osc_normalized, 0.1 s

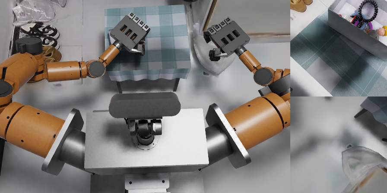R 450 -348 124, 8 8 -99, -99 9 -7, 52, tips -94 -74 149, -106 -127 153, -80 -144 151, -37 -90 43, -19 -109 35. L 505 -2 114, 15 -12 -98, 98 -10 16, 13, tips -96 82 141, -82 95 140, -54 105 137, -37 90 42, -19 109 34. Camera -219 0 1279, 34 -1 -94, -4 -100 -1

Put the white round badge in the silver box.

[0.000, 0.000, 0.000, 0.000, 0.000, 0.000, 0.32, 0.000, 0.000, 0.000, 0.000, 0.000, 0.000, 0.000, 0.000, 0.000, 0.000, 0.000, 0.000, 0.000, 0.000, 0.000, 0.156, 0.052, 0.057, -0.056, 0.054, 0.203, 0.85, 0.000, 0.000, 0.000, 0.000, 0.000, 0.000, 0.000, 0.000, 0.000, 0.000, 0.000, 0.000, 0.000, 0.000, 0.000]
